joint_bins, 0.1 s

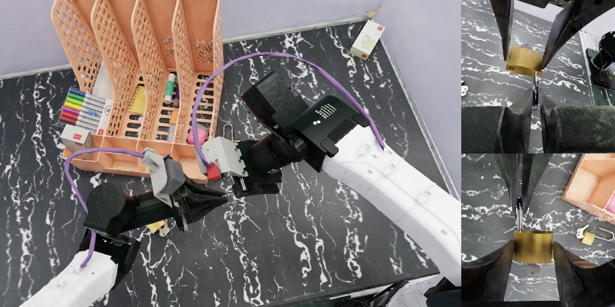R joints 29 102 93 -63 -36 -60, 297 -53 168, -7 63 -78, 100 9 -1, 48. L joints -27 96 38 56 57 -16, 277 -6 160, 10 -99 -3, -94 -11 31, 7. Camera 146 -3 753, 34 -6 -94, -20 -98 -1

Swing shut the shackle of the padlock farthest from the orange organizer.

128 128 128 128 128 128 6 124 126 123 130 124 171 0
